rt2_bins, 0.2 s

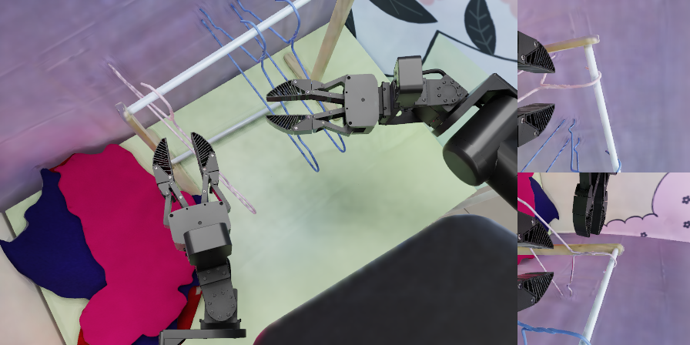R 354 -140 396, 60 79 -12, 80 -58 14, 27. L 386 12 401, 94 -34 -8, -34 -93 -14, 36. Camera 155 33 968, 22 -16 -96, -59 -81 0

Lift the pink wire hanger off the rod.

0 116 140 130 123 134 162 190 128 128 128 128 128 128 168
